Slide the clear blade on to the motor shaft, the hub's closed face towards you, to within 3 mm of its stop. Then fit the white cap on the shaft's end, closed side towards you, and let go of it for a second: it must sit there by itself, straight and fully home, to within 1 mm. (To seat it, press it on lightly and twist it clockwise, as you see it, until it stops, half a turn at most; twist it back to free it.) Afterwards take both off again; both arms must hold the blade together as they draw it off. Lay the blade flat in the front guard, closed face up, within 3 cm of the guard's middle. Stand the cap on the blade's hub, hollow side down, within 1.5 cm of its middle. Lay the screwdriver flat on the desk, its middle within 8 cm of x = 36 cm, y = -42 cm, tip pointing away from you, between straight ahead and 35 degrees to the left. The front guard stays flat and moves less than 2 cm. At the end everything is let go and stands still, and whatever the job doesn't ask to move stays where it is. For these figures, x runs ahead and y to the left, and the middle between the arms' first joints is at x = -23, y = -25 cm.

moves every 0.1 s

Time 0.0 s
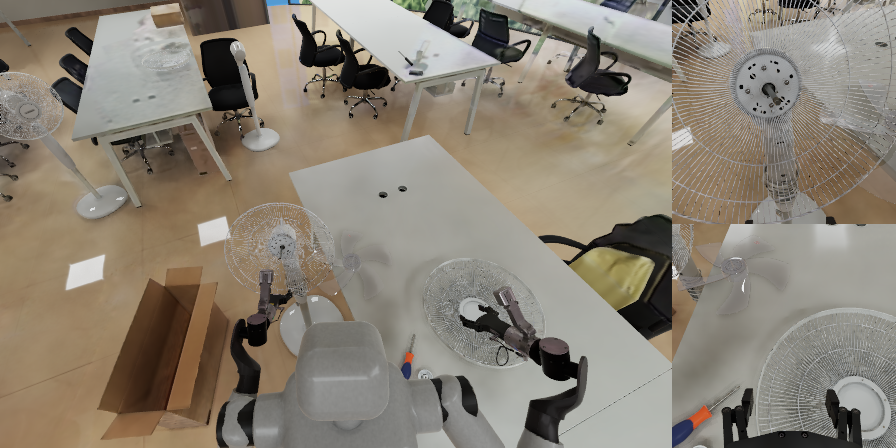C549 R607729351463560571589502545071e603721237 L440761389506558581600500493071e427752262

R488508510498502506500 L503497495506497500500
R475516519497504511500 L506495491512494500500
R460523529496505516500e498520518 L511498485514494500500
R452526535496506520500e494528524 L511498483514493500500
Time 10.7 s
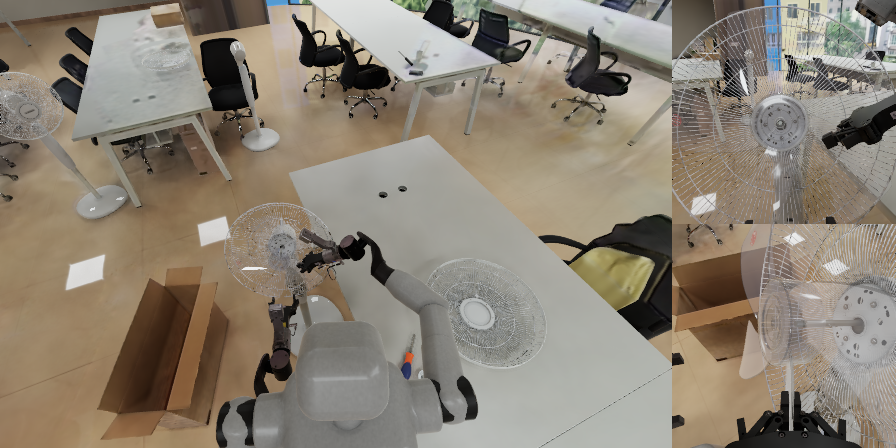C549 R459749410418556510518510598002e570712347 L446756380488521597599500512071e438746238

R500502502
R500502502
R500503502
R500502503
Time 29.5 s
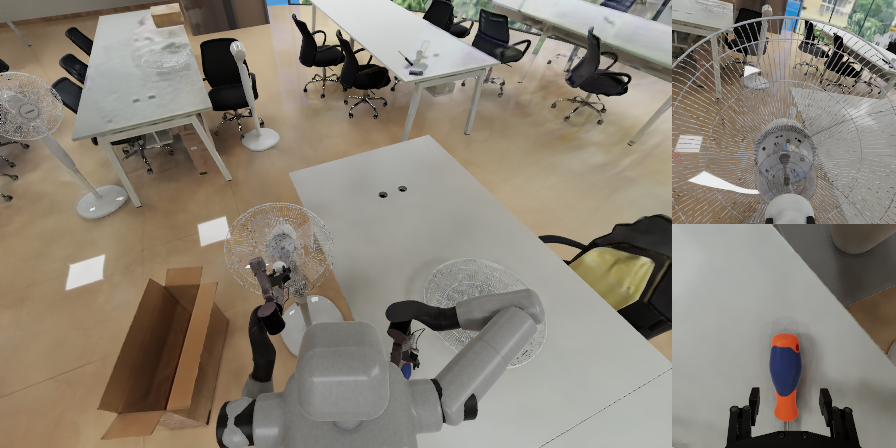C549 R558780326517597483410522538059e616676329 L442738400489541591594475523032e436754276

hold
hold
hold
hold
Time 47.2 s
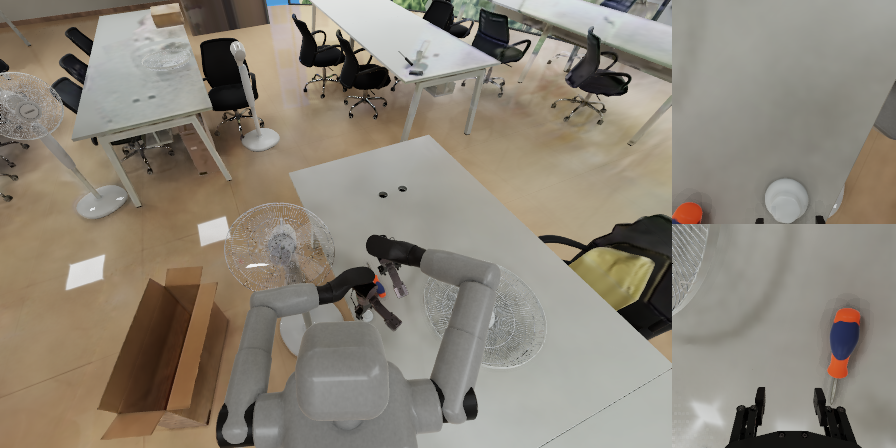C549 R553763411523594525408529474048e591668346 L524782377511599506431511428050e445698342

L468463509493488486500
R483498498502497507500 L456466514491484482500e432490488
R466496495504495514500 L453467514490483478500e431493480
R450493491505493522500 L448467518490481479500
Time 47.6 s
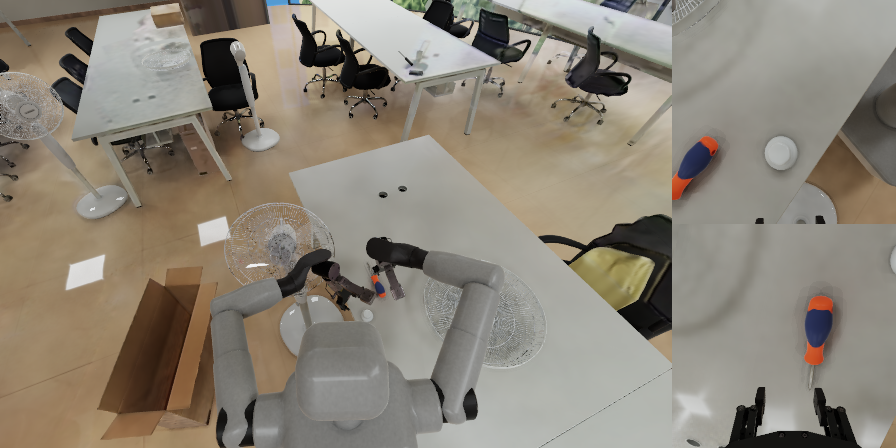C549 R543761410508595530406517470048e594669345 L507768382537593497453516413050e420695337

R441492490507491527500 L449468517489481478500
R438494489507490528500e526526489 L449470516489481478500
R438495488507490528500e521532491 L447472516489481478500
R437497487506491528500 L445472516490480478500
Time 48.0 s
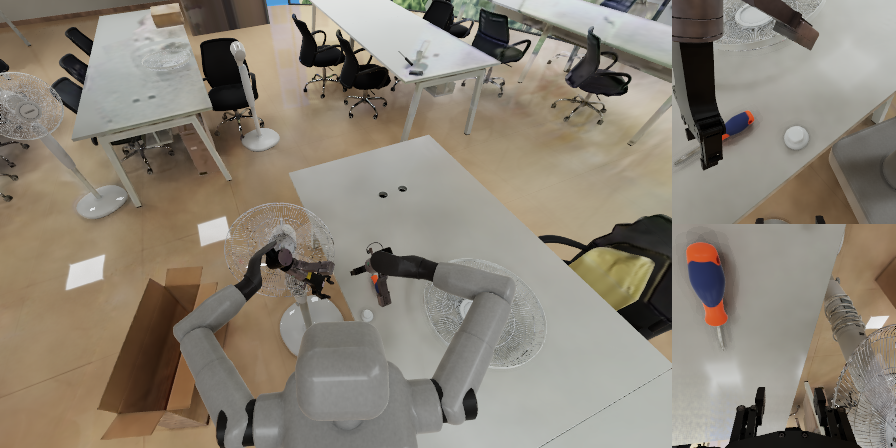C549 R516757408466585539411484457048e602678341 L488755388566575497482512402050e401698324

R438499487506491528500 L444473516490480478500
R438501488507490528500 L442475515490480479500
R439503488507490527500e495541501 L441476516491480479500
R438506489507490526500e486547504 L440478515492479479500
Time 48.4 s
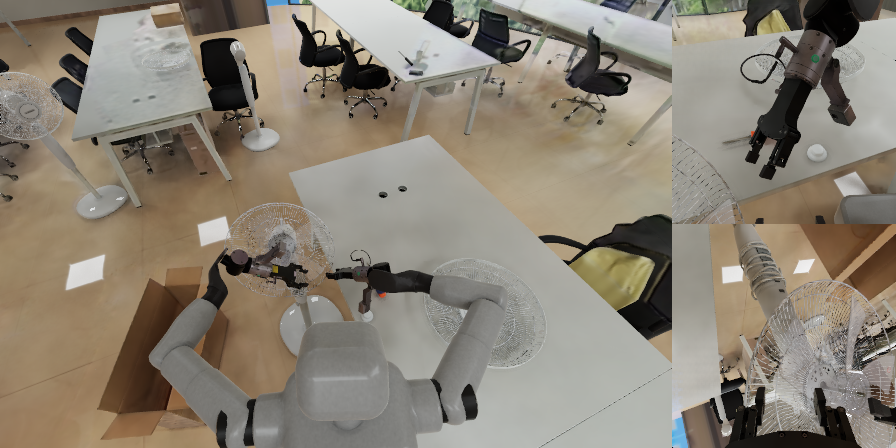C549 R490755404429558541431458441048e601691341 L465743394586551510512499401050e390700311

R436509490506490527500 L438480514492478479500
R437514492507491527500 L438483514492479479500
R438516495509492526500 L438485516492479480500
R446519498509495523494 L442488521492479480494
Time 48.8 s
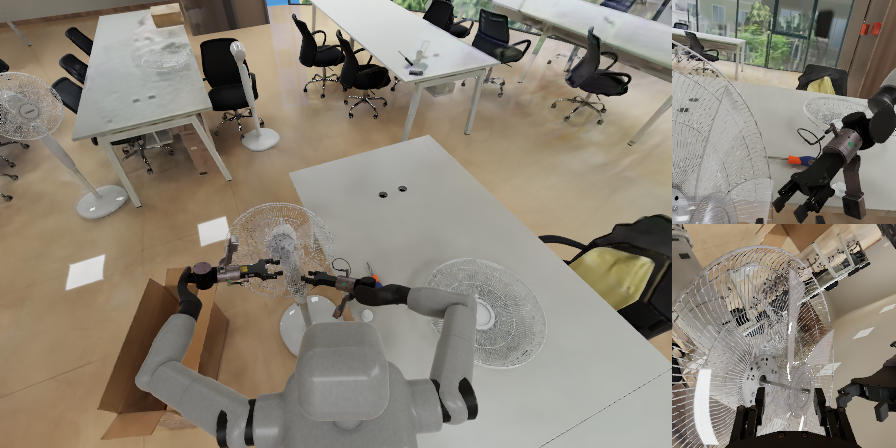C549 R464757403408519535460446426047e586709343 L441735401591525533539480410050e386703302

R454519502508497521494e444554492 L444490525492479479494
R468519508508501518486e447548486 L455496532493482480483
R478519513507506515489 L465502538494484481486
R480516514506506511487 L482504536495488485484
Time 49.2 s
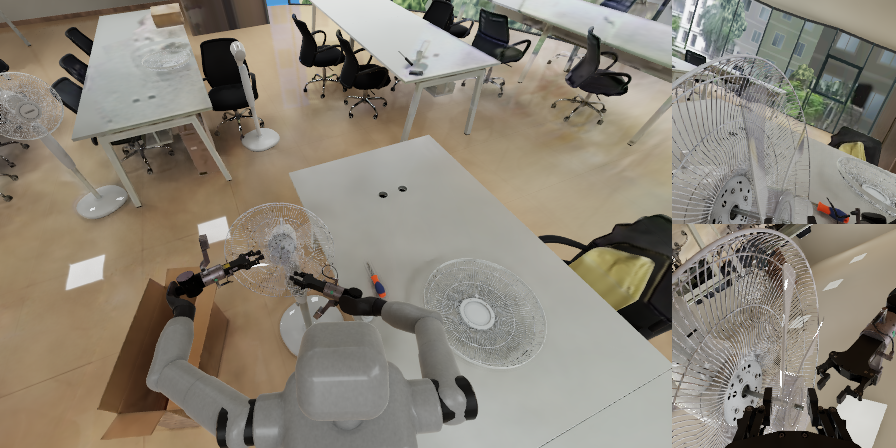C549 R451763406408491537472448419032e564726339 L423733415584505554551459425032e389707305

R478513514505505509492 L493505532496491489490
R477506514503504505495 L509501525498496494494
R477502512 L520499520
R486499507499501500474 L515497511501500499474
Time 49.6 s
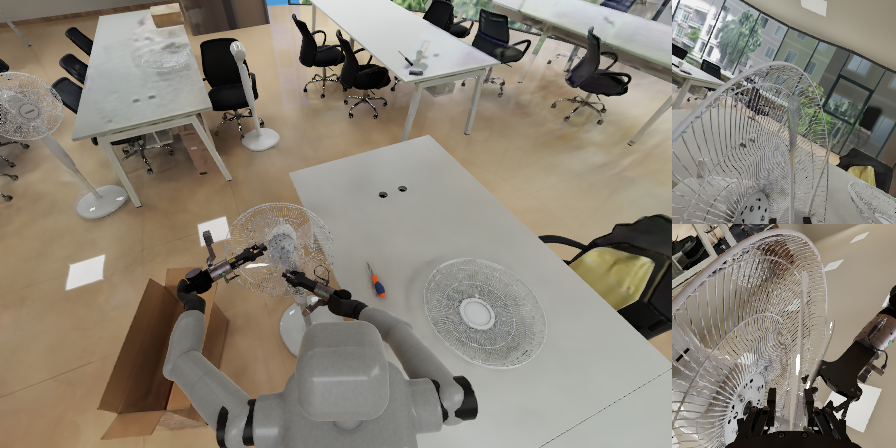C549 R442764411410484540473449418021e543729334 L426734424581500559552453429020e394710312

R495499503500500500475 L506499504500500499475
R501501502500500500486 L500500501500500499486
R502501502
R502501502
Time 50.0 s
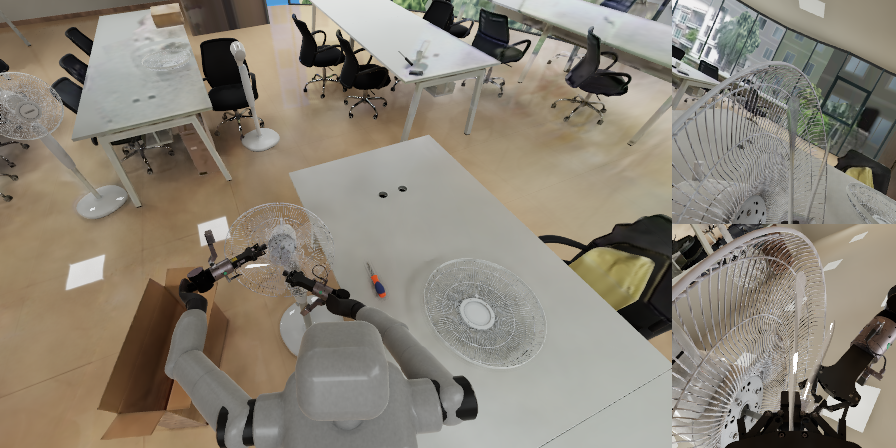C549 R441764411410484540473449418003e540729334 L427734424581500559552453428002e395711313

R501501502
R501501502
R502501502
R502501502
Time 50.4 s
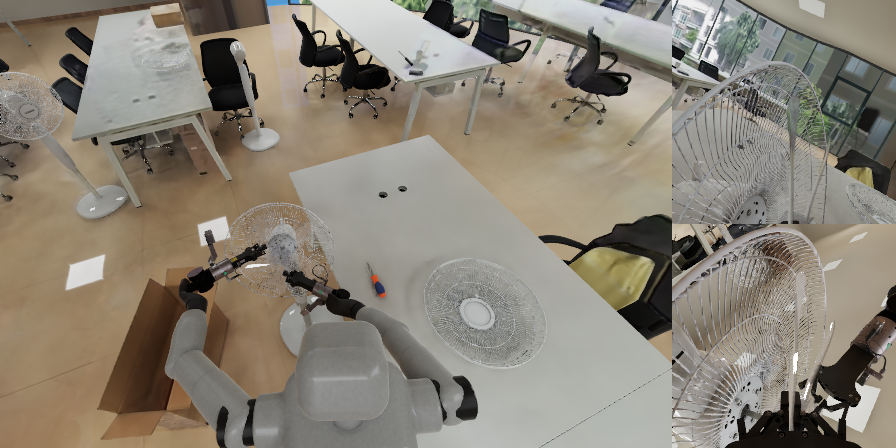C549 R441764411410484540473449418002e540729334 L427734424581500559552453428002e395711313

R501501502
R501501502
R502501502
R502501502
hold
R502500500 L500499499
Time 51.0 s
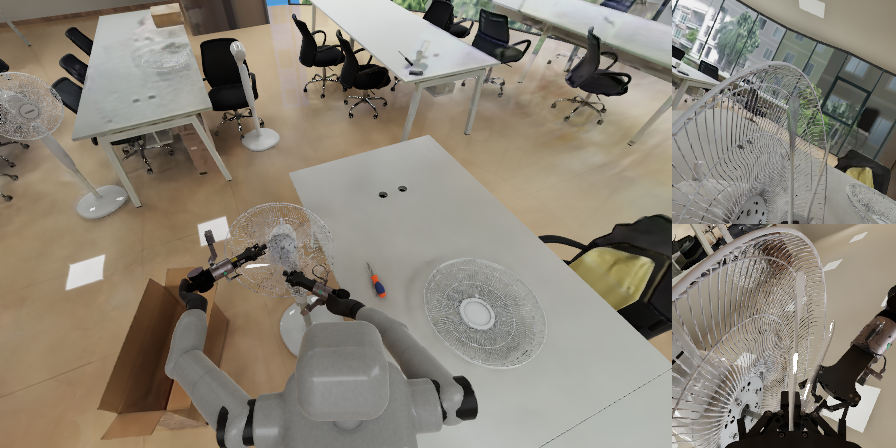C549 R441764411410484540473449418002e541729334 L427734424581500559552453428002e395711312

R502500499500502500499 L500499498499501500498
R502498495 L501497494
R503496492 L501496491
R504495489 L501495487
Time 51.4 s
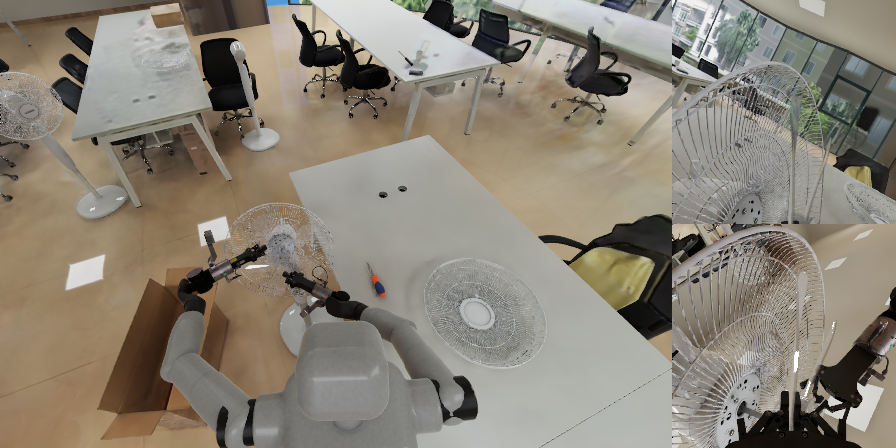C549 R442763409411484542472449419002e548730335 L428732422581500558551453429002e393710310

R503494487 L501494486
R503493485 L501493484
R503493484 L502492483
R504492483 L502492482
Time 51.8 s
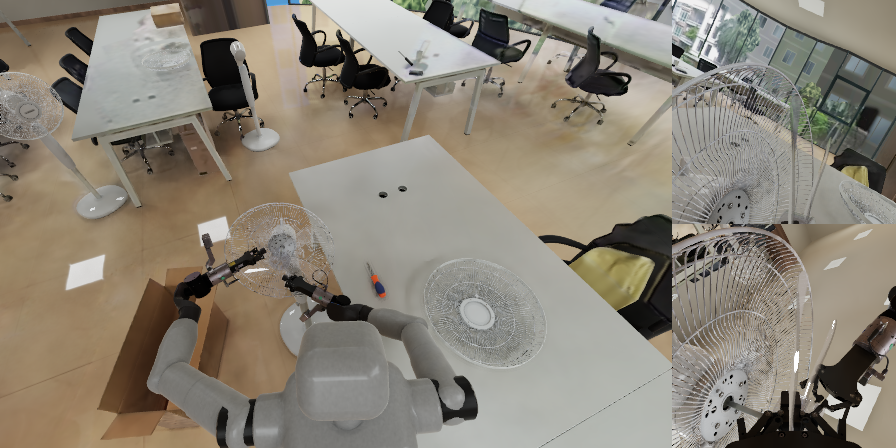C549 R442760403411484542471449419002e557730337 L428730417581500558552452429002e388709302

R504492482 L502491481
R504492483 L502491481
R503492484 L502491482
R502495490 L501494489
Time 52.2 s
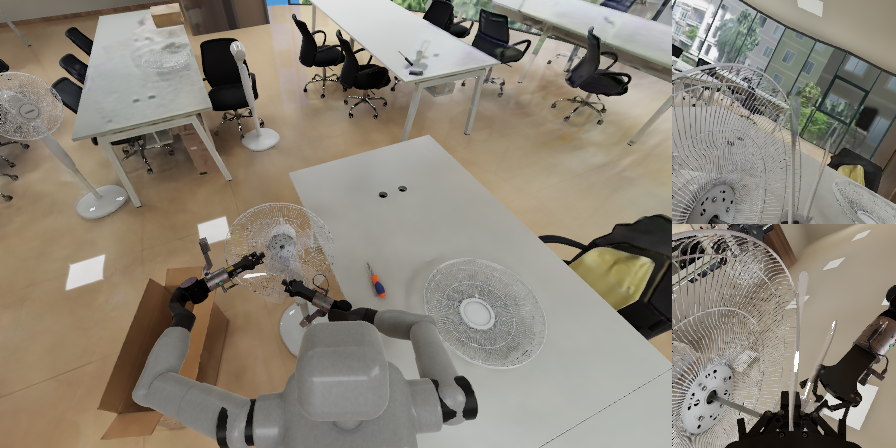C549 R443758397410484541472449419002e563729337 L429727410581500558551452429002e384706295

R502498497 L501497496
hold
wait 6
L499500499500500499522
L499500500500500500522
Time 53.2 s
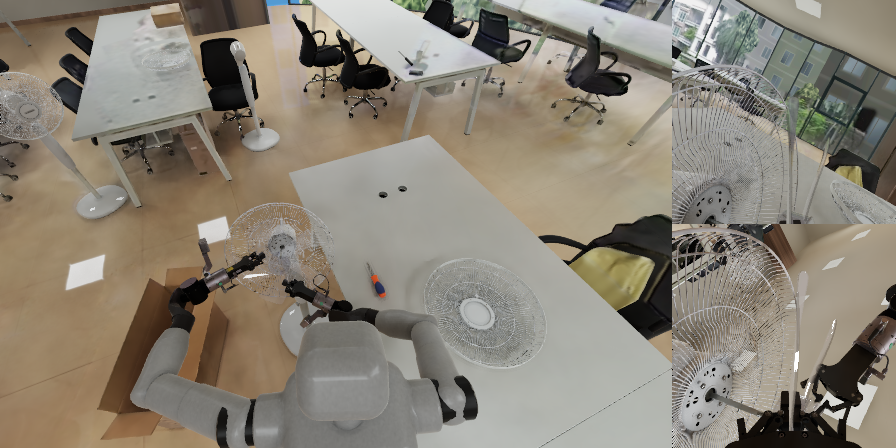C549 R444757397410484542471449419002e564729337 L429727409581500558551452428013e383706295

L500501500500500500517
R498499498
R498499498
R498499499
R498499499
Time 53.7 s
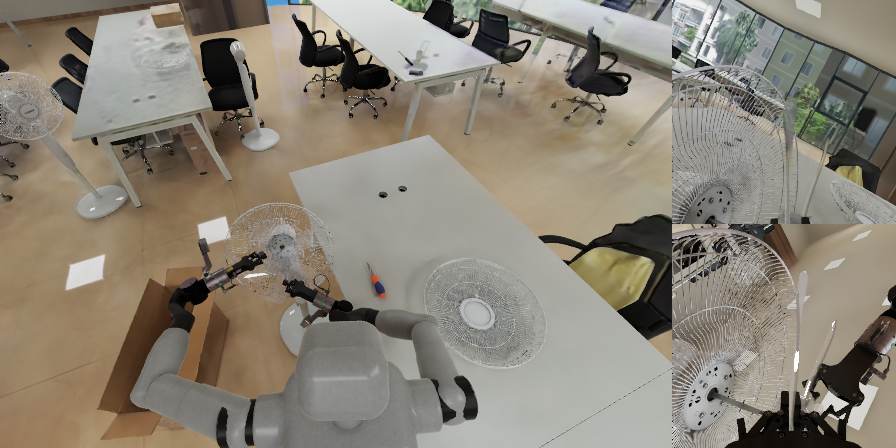C549 R444758397411484542471449419002e564729337 L429727409581500558551452428022e383706294

R499499499 L490500492
L479500484
L471498472
L469496464
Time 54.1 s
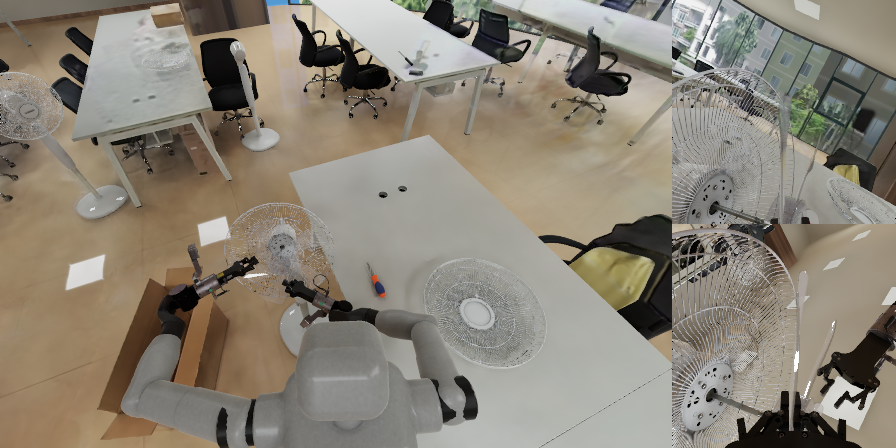C549 R444757397410484542471449419002e566729337 L421726401581499558550452428022e381703288

R517498497499500501499 L473495462
R534496494498500502499 L478496464
R554497494497501502499 L484496471
R563496491495501503499 L488498478
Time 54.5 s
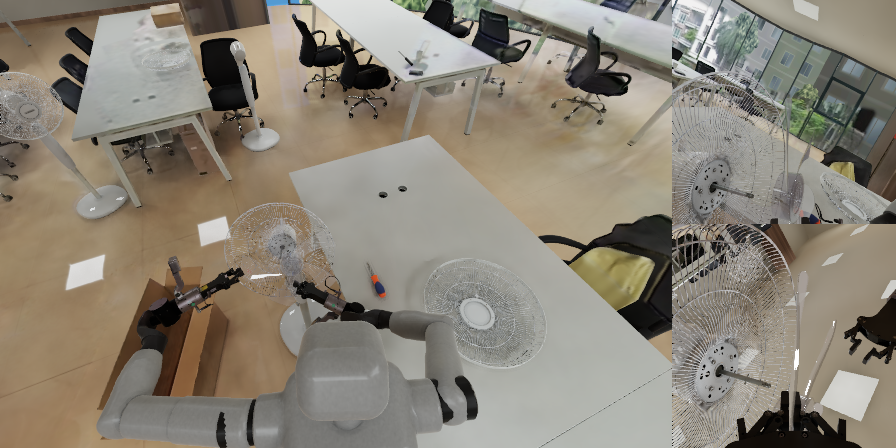C549 R459755393411483542474446420002e579727335 L412723388581499558551452428022e377696278

R569495491493502503499 L495500488
R568494491493503503499 L499501496
R567494491492503502499e556488470
R568494491490504502499e553486466
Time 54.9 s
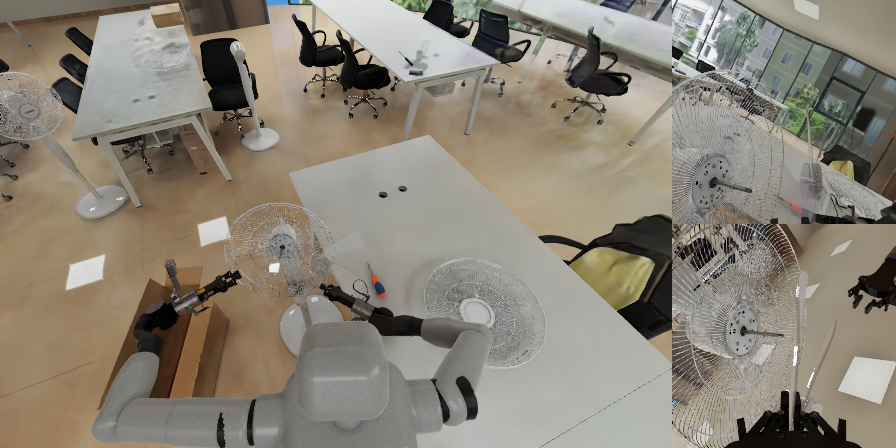C549 R485753389413484546473436428002e602722326 L411724387581500558551452429022e377694277

R569494493489505503499
R567494493489505502499
R566493494489506501499
R566492494489506501499
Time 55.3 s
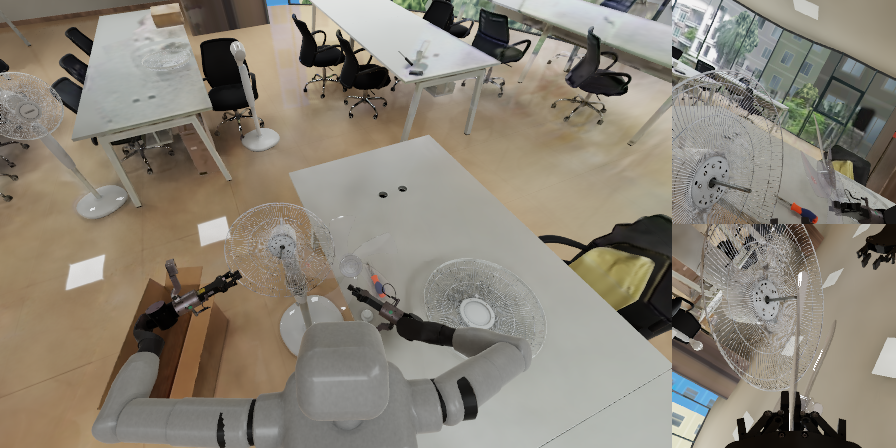C549 R512750387417489555471424442002e619711313 L411724387581500558551452428022e377694277

R565493493488506501499
R566494494488507501499e527465461
R565496493488507501499e522464463
R566498491488507501499
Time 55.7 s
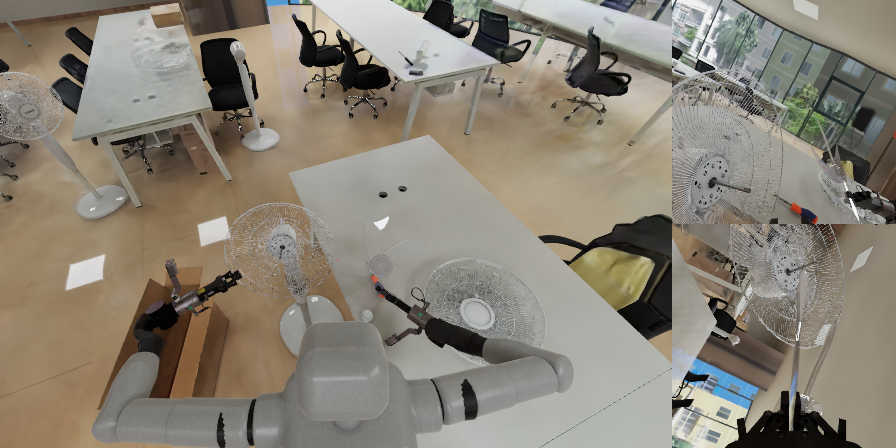C549 R538747384423498564470414460002e630697299 L411724387581500558551452428022e377694277

R565500489488507501499
R564501489488507501499
R563505487488507500499
R563507486488507500499
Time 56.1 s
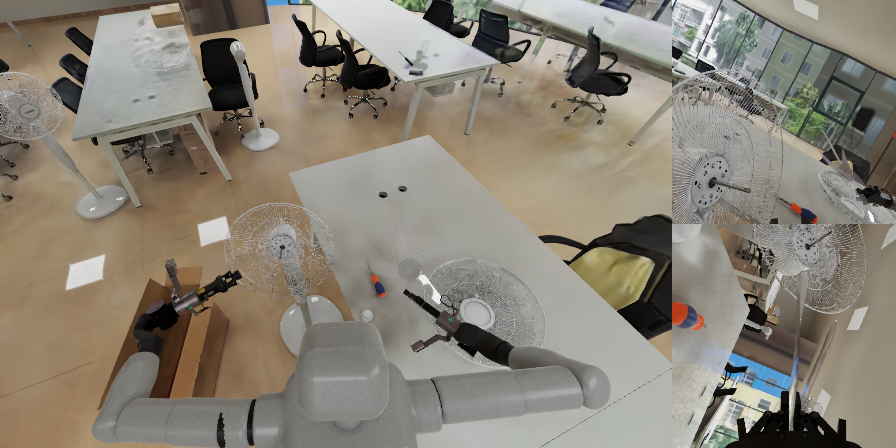C549 R563747379429507570469407478002e633682289 L411724387581500558551452428022e377694277

R564509485488507500499
R563510485489508500499
R562512483489508500499
R561514482489508501499e497478500
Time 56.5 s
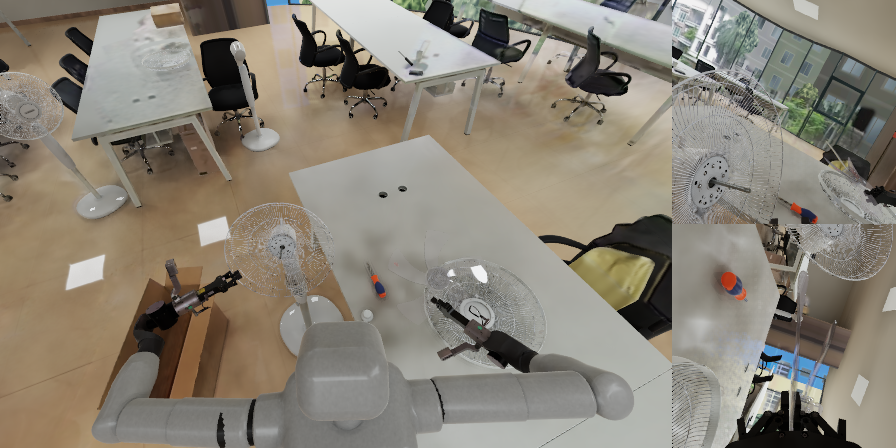C549 R588751373436516575471404496002e632672284 L411724387581500558551452428022e377694277

R561515483488508500499e497482504
R560518481487507500499
R560518483487507500499
R560519484487507500499
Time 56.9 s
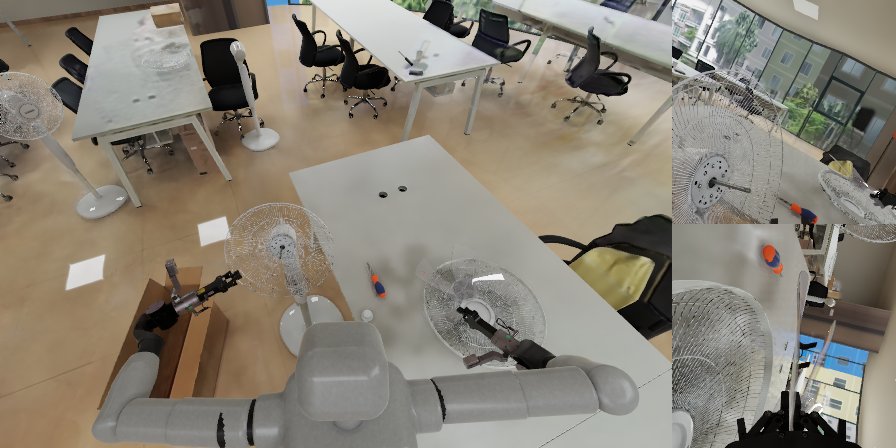C549 R611758366443529577474405516002e632668285 L411724387581500558551452428022e377694277

R555524486486506500499
R550529488485505500499
R534533492489503500499
R522535495494502499499
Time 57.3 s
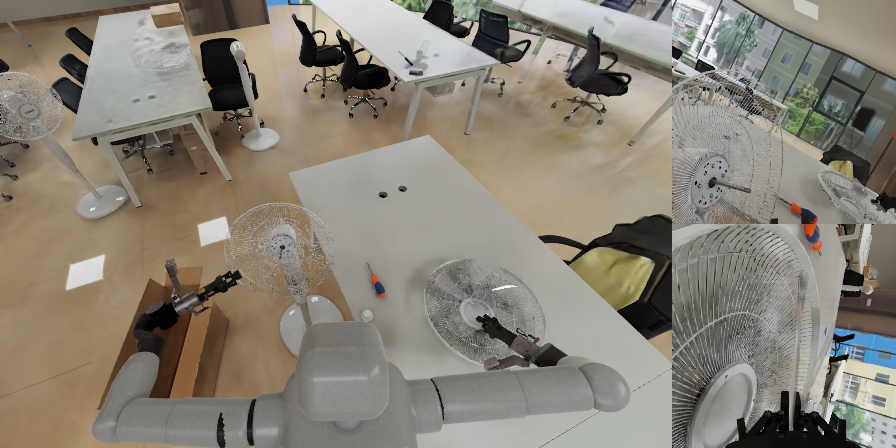C549 R628769362448541574476409533002e632673287 L411724387581500558551452428022e377694277

R509534497497501500499
R505530498
R502517499
R502506499
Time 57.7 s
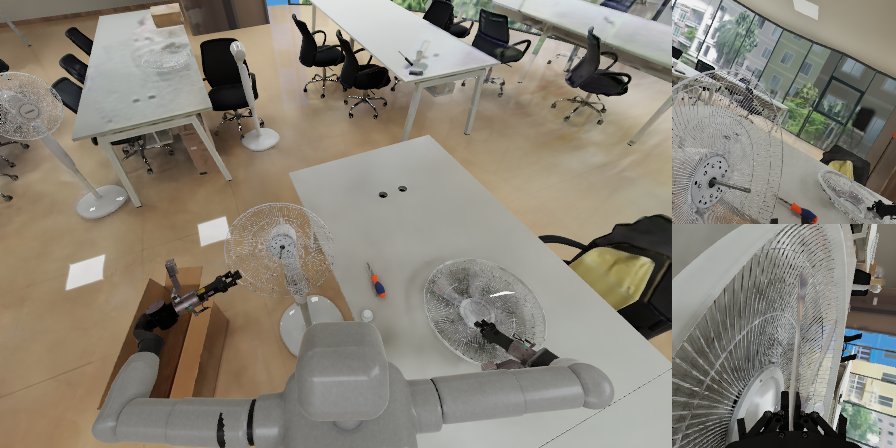C549 R629778362448542574476409535002e633682289 L411724387581500558551452428022e377694277

R502501499
R502501499
R502501499
R501501499
hold
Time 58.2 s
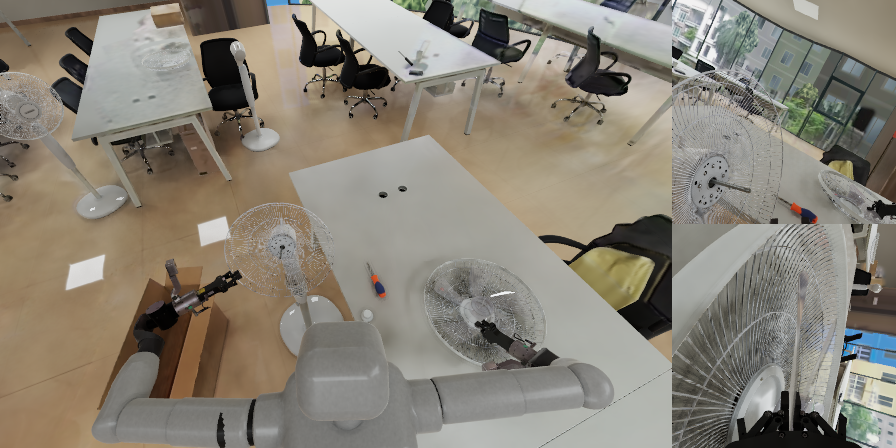C549 R630778362448543574476409535002e633682289 L411724387581500558551452428022e377694277

hold
R501500499499500500521
R501500499499500500521
R500500500500500500516
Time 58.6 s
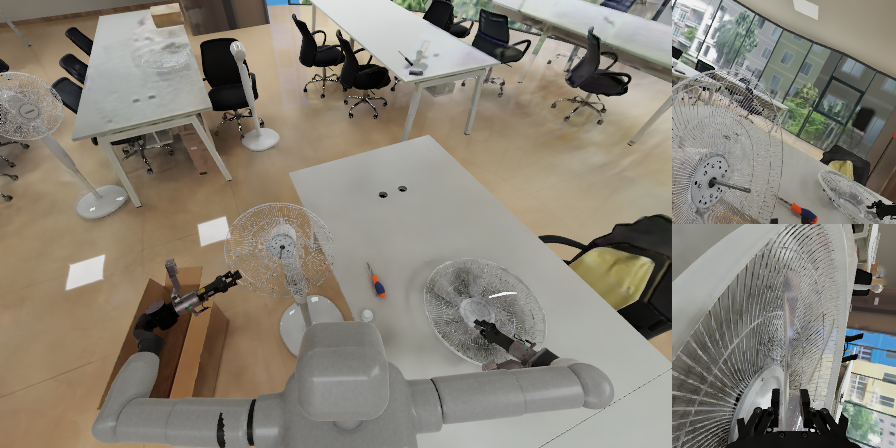C549 R630779362448543574476410536021e633682289 L411724387581500558551452428022e377694277

hold
hold
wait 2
R508497489496500498500
R516493478493500495500
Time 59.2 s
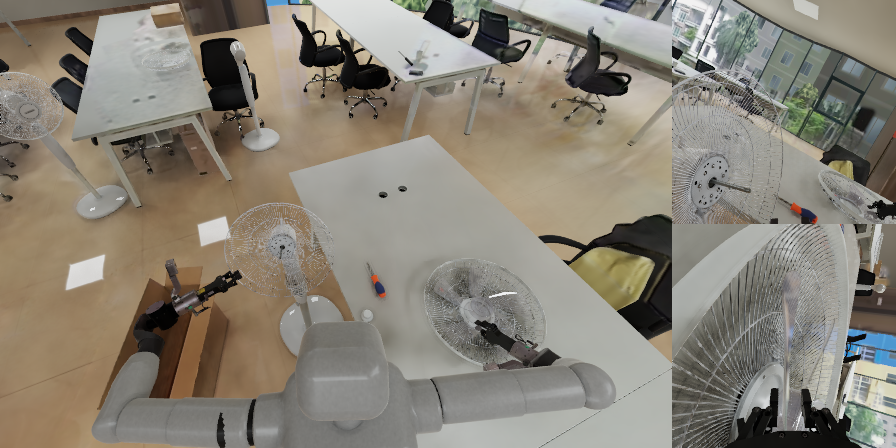C549 R631777359449546573475411538022e633679288 L411724387581500558551452428022e377694277

R511488483493501494500
R501486493494501496500
R484478512496502498500
R473471526497503498500
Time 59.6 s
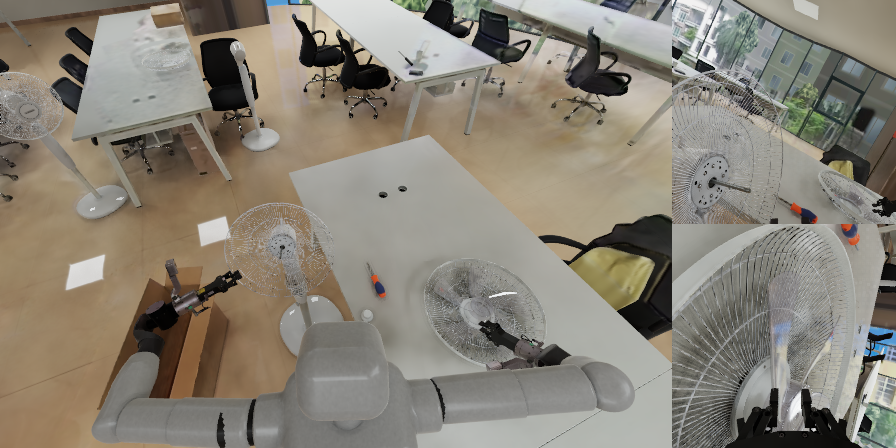C549 R630772359454556569471417547022e631667286 L411724387581500558551452428022e377694277

R462464536498503499500
R458461539498503499500
R451466537496504500500
R447473533494505501500
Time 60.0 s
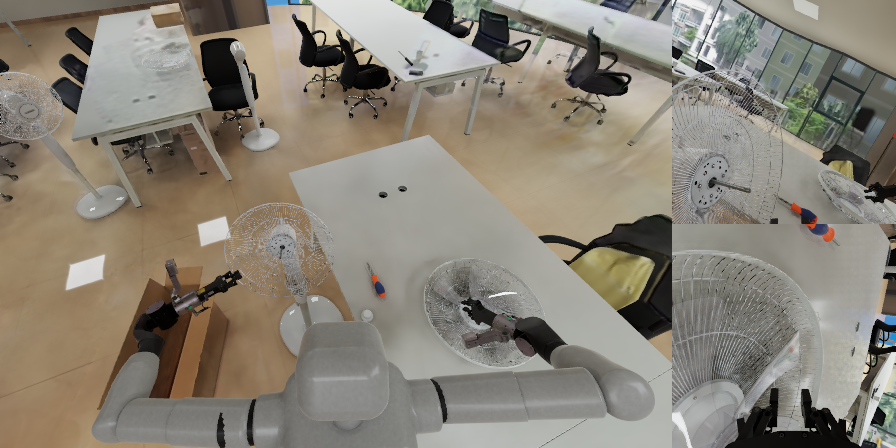C549 R613760374460561568474421556022e629657282 L411724387581500558551452428022e377694277

R439489524491506504500e497493502
R434501518489507505500e502506507
R432517506486507507500
R433524501486507509500
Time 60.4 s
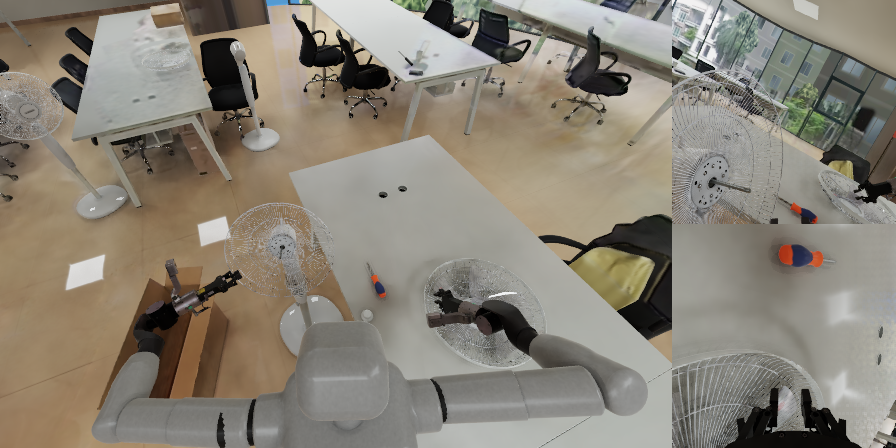C549 R589762380464570562487431571022e630661284 L411724387581500558551452428022e377694277

R436530496485508510500
R437532494485508510500
R436530493483508510506
R434527494482509510506
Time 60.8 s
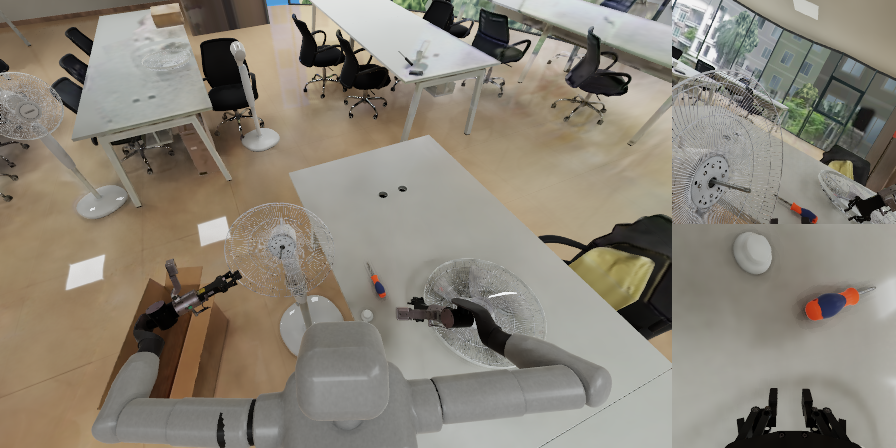C549 R566777377463580548506451587025e632684291 L411724387581500558551452428022e377694277

R432520497480509509514
R431515499477509509511
R436505504478508508519e467574534
R442499505478507506513e461559538
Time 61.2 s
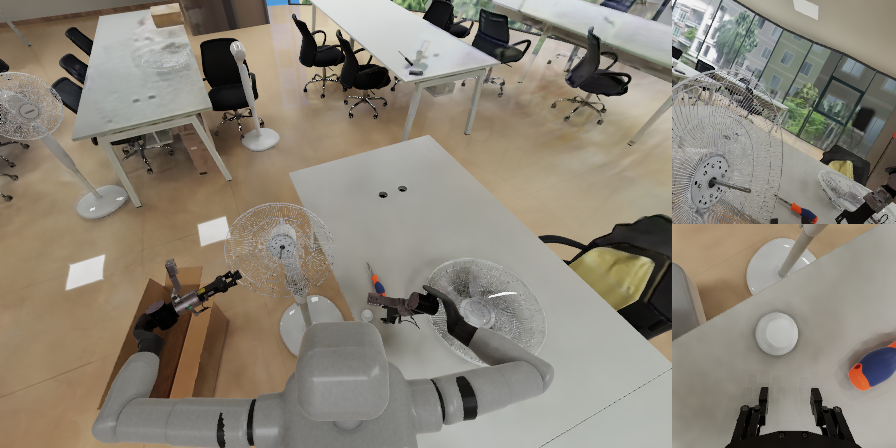C549 R542784374460589523521484596045e624712303 L411724387581500558551452428022e377694277

R456495506483506505515
R468494507488503503509
R484497504494501501505
R493497503
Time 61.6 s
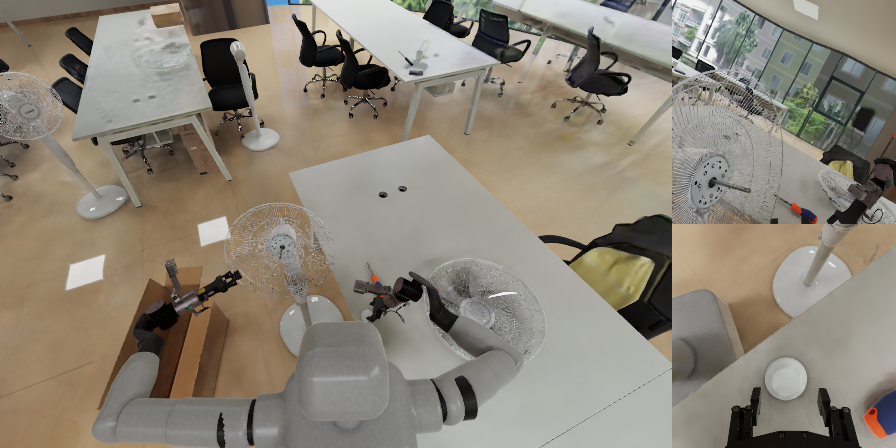C549 R531782376458590512526500597056e615720312 L411724387581500558551452428022e377694277

hold
hold
R496509501
R493519501
R491521499
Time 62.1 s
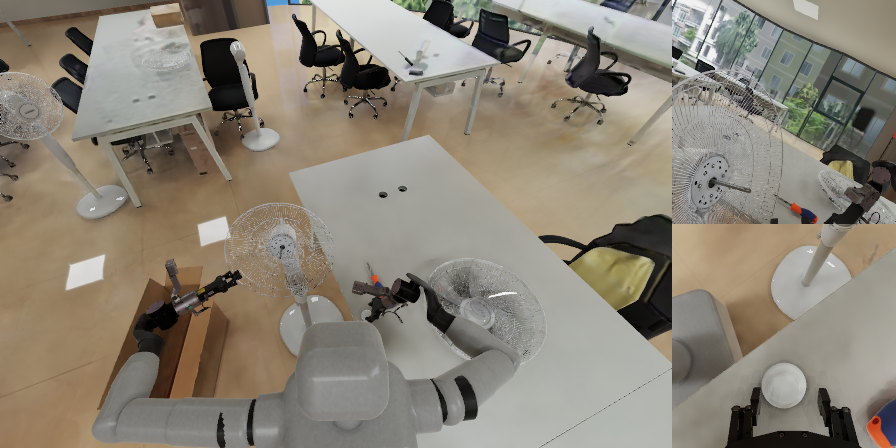C549 R529786377458590512526499597056e613722313 L411724387581500558551452428022e377694277

R492519498
R495511499
R498504499
hold
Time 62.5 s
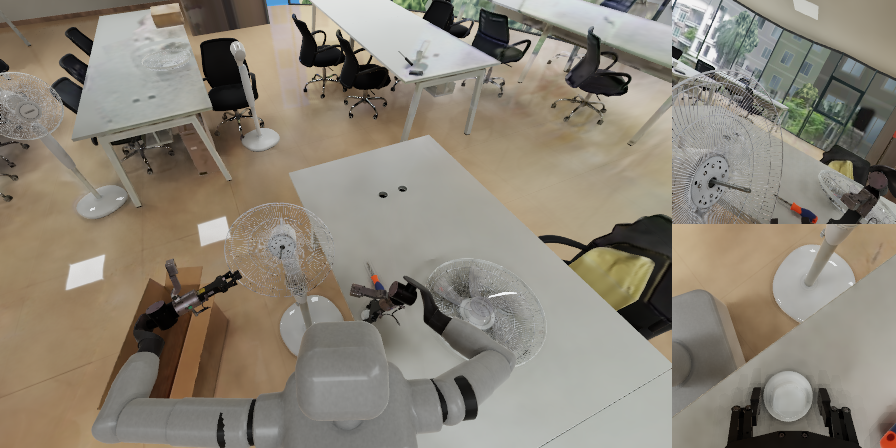C549 R528790376458590512526500597056e611724313 L411724387581500558551452428022e377694277

hold
R500500500500500500466
R500500500500500500466
R500500500500500500477
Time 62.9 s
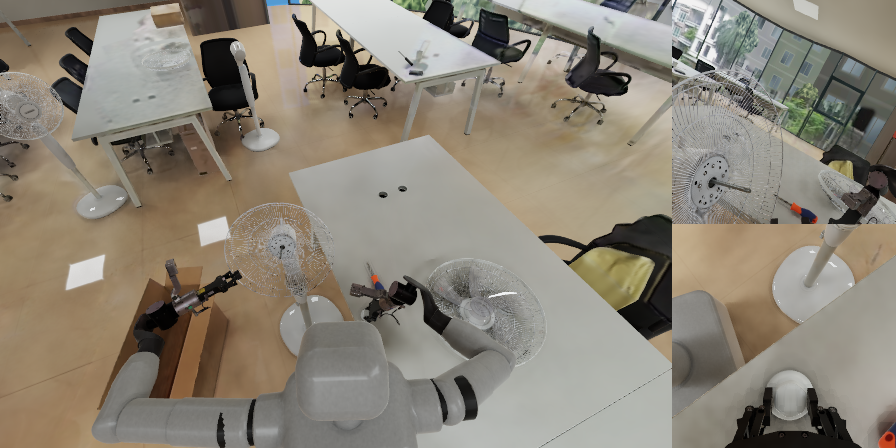C549 R528790377457590512526499597033e611724313 L411724387581500558551452428022e377694277

R500502499499500500489
R500502499499500500489
R501502499500500500489
R505488499
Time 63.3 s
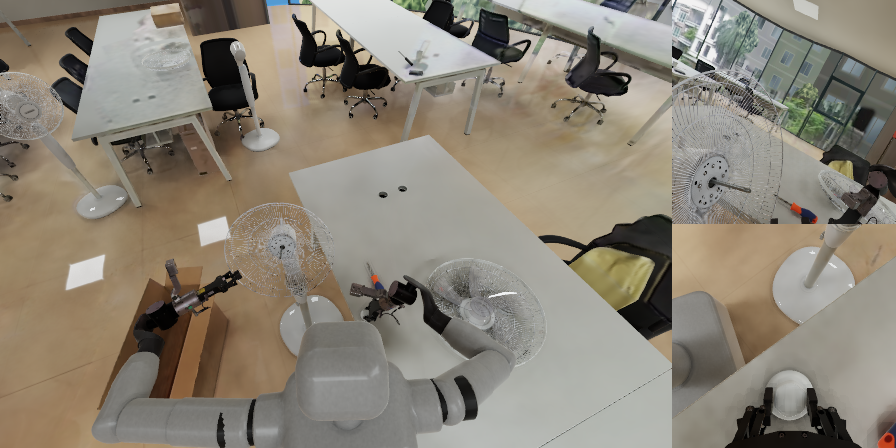C549 R528789376457590511526500597033e612723313 L411724387581500558551452428022e377694277

R509474499499501500490
R526465505499503500490
R541463509499504500490
R554465510499505499490
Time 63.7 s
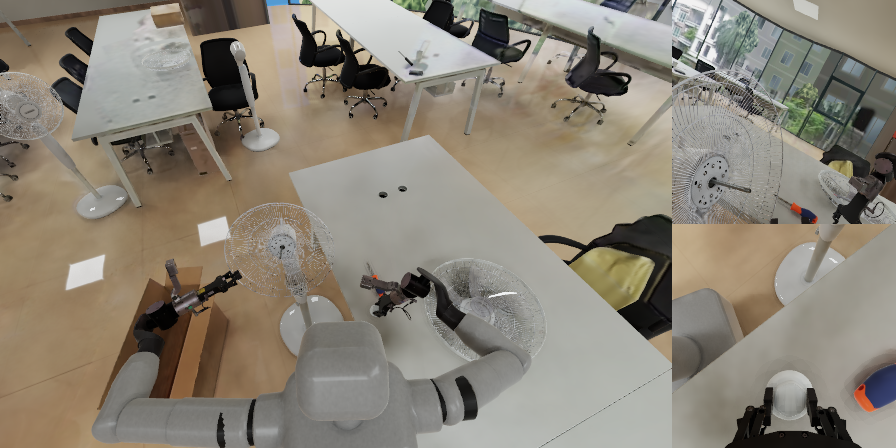C549 R539777377457590510529503596033e619715310 L411724387581500558551452428022e377694277

R558464510500505499490
R563469509500507499490
R565473508499508499490
R568480506499509498490
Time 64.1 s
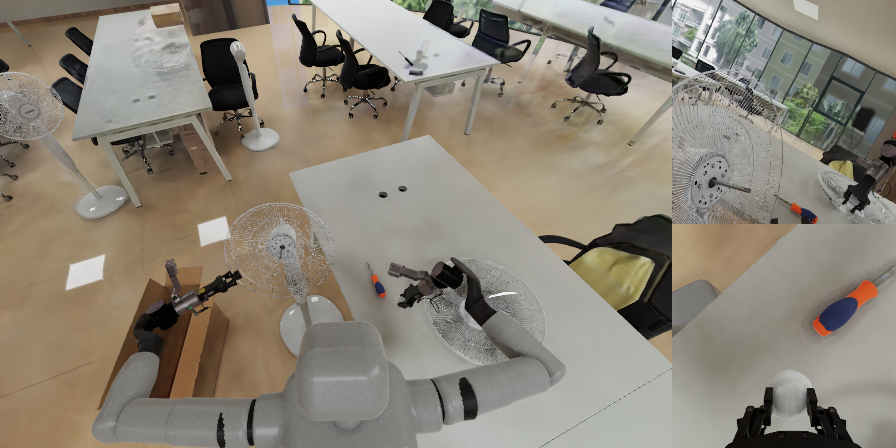C549 R563765380458590513537505593033e628701302 L411724387581500558551452428022e377694277

R569483507500509498490
R570487505499510498490
R570489504499510498490
R571492503499510498490
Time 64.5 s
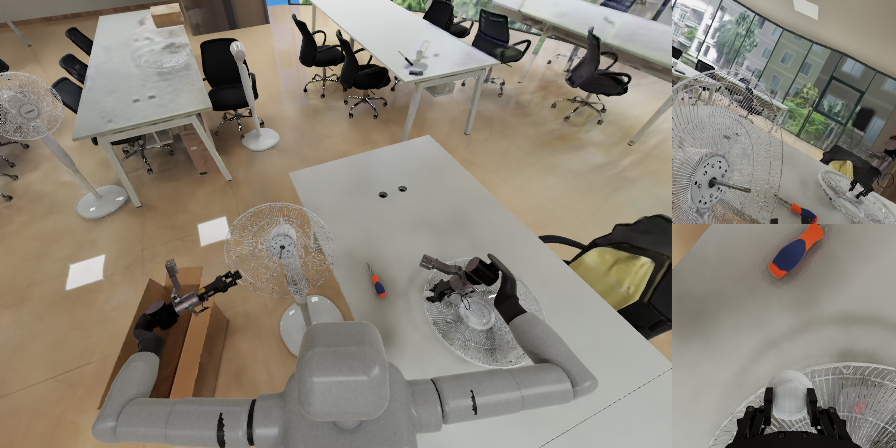C549 R590759382461590517549505587032e632688294 L411724387581500558551452428022e377694277

R571494503499511498490
R571499502500511498490
R570503500501511499490
R569512497501511499490
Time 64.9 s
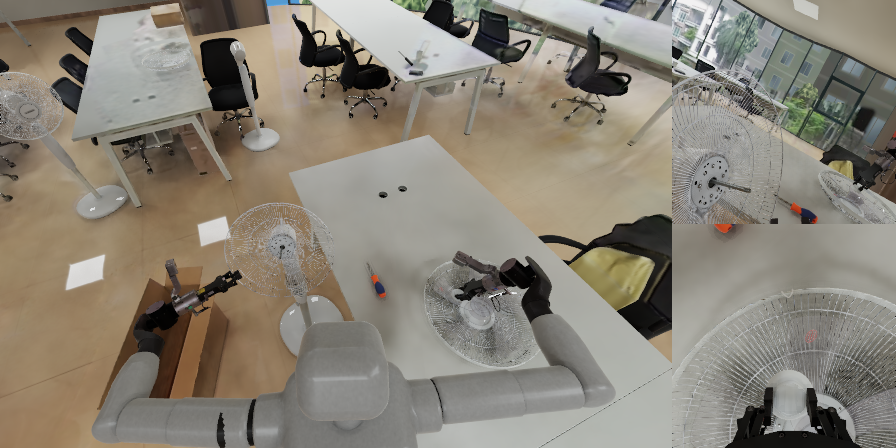C549 R617759383464590524561503579032e633680290 L411724387581500558551452428022e377694277

R568519496502511499490
R555524494502509499490e500498502
R545526494502508499490e500504503
R526527494500505499490
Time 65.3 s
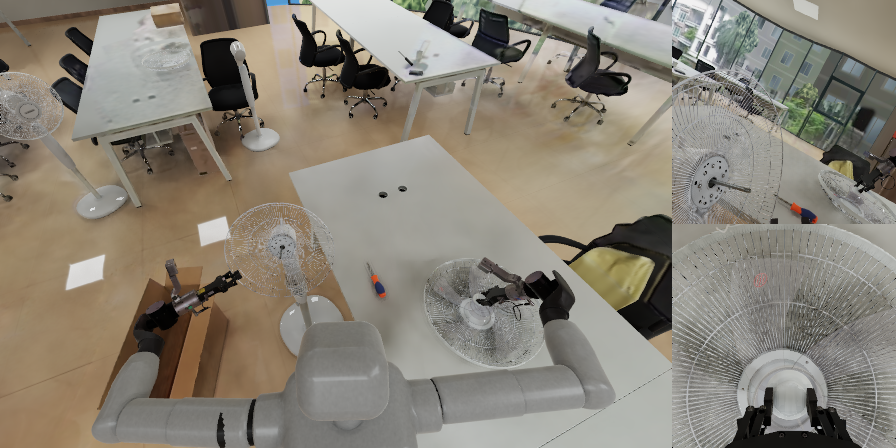C549 R638768382469590531570500571032e633681291 L411724387581500558551452428022e377694277

R512528496
R502516499
R500506500
hold
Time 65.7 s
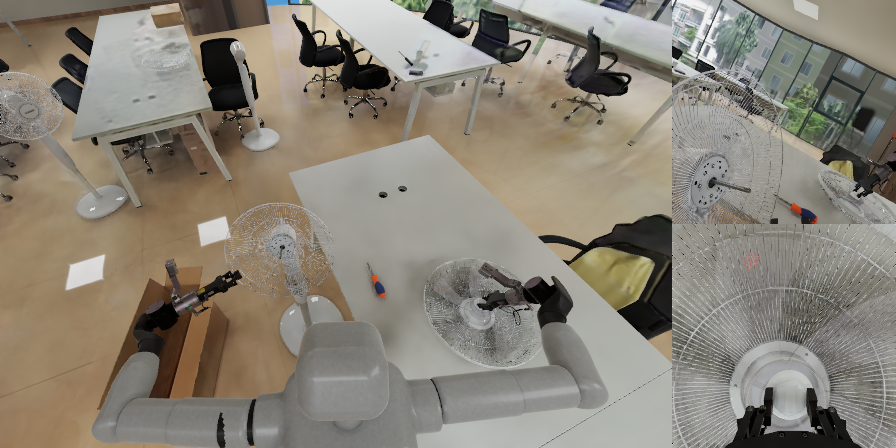C549 R640774381469590531571500571032e633684291 L411724387581500558551452428022e377694277

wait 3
R502499497
R504499493
R504500493500500500519
R502501496499500500519
